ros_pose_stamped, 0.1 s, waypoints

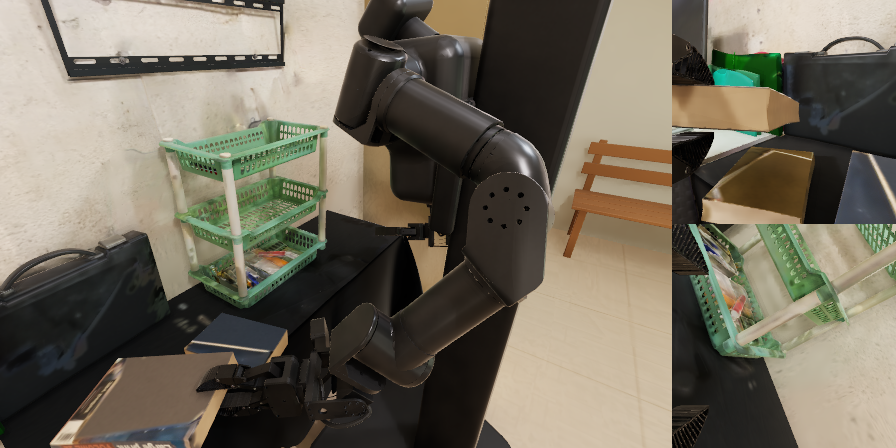R 170 -167 142, 96 23 -18, 13 -88 -45, 105. L 93 553 174, 83 53 -19, -15 -11 -98, 39. Camera -294 745 680, 51 -73 -45, -82 -57 0
right_pose: {position: {x: 0.1700, y: -0.1665, z: 0.1418}, orientation: {x: -0.764, y: 0.091, z: -0.599, w: 0.222}}
right_gripper: {position: 0.1052}
left_pose: {position: {x: 0.0934, y: 0.5532, z: 0.1741}, orientation: {x: -0.678, y: 0.366, z: -0.310, w: 0.556}}
left_gripper: {position: 0.0395}

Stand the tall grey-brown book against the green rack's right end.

right_pose: {position: {x: 0.1460, y: -0.1188, z: 0.1346}, orientation: {x: -0.741, y: 0.140, z: -0.501, w: 0.424}}
left_pose: {position: {x: 0.0348, y: 0.5398, z: 0.2599}, orientation: {x: -0.776, y: 0.382, z: -0.223, w: 0.449}}
left_gripper: {position: 0.0000}
